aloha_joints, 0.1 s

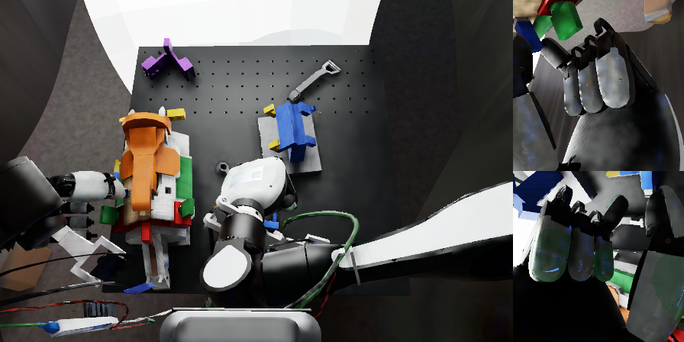R joints -22 -103 48 -76 -95 23, 337 8 41, 2 20 -98, -99 12 1, 21, tips 40 95 68, 43 51 75, 23 76 1, 39 72 -12, 53 71 -25. L joints 3 -38 35 30 97 -86, 354 233 126, 77 -40 -49, -1 77 -64, 10, tips 34 -91 74, 36 -58 79, 15 -76 10, 30 -76 -4, 44 -76 -15. Camera 144 0 700, 39 3 -92, 2 -100 -3
[0.053, -0.656, 0.605, 0.528, 1.692, -1.499, 0.11, 0.034, -0.091, 0.074, 0.036, -0.058, 0.079, 0.015, -0.076, 0.010, 0.030, -0.076, -0.004, 0.044, -0.076, -0.015, -0.385, -1.799, 0.839, -1.322, -1.657, 0.403, 0.22, 0.040, 0.095, 0.068, 0.043, 0.051, 0.075, 0.023, 0.076, 0.001, 0.039, 0.072, -0.012, 0.053, 0.071, -0.025]

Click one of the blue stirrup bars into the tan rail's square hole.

[0.053, -0.674, 0.598, 0.519, 1.701, -1.501, 0.00, 0.034, -0.091, 0.074, 0.036, -0.058, 0.079, 0.015, -0.076, 0.010, 0.030, -0.076, -0.004, 0.044, -0.076, -0.015, -0.385, -1.810, 0.842, -1.320, -1.673, 0.413, 0.28, 0.040, 0.095, 0.068, 0.043, 0.052, 0.075, 0.023, 0.076, 0.001, 0.039, 0.072, -0.012, 0.053, 0.071, -0.025]
